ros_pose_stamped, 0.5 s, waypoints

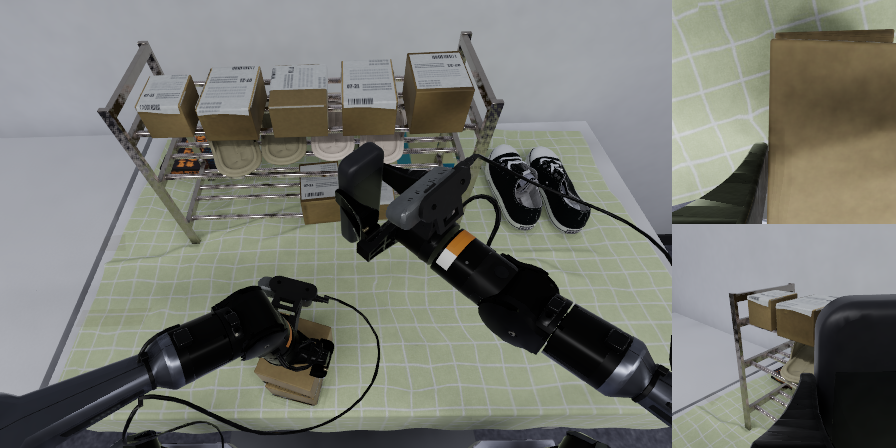R 300 -16 406, 73 69 0, 69 -73 -1, 62. L 169 103 136, 12 -5 -99, -29 -96 1, 99. Camera -5 7 749, 58 3 -82, 0 -100 -3
right_pose: {position: {x: 0.3003, y: -0.0158, z: 0.4063}, orientation: {x: -0.657, y: -0.259, z: -0.656, w: 0.264}}
right_gripper: {position: 0.0621}
left_pose: {position: {x: 0.1685, y: 0.1025, z: 0.1363}, orientation: {x: 0.987, y: -0.144, z: 0.063, w: 0.015}}
left_gripper: {position: 0.0988}

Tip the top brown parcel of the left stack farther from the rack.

right_pose: {position: {x: 0.3003, y: -0.0158, z: 0.4064}, orientation: {x: -0.657, y: -0.259, z: -0.657, w: 0.265}}
right_gripper: {position: 0.0210}
left_pose: {position: {x: 0.1731, y: 0.1126, z: 0.1584}, orientation: {x: 0.986, y: -0.145, z: 0.080, w: 0.015}}
left_gripper: {position: 0.0998}
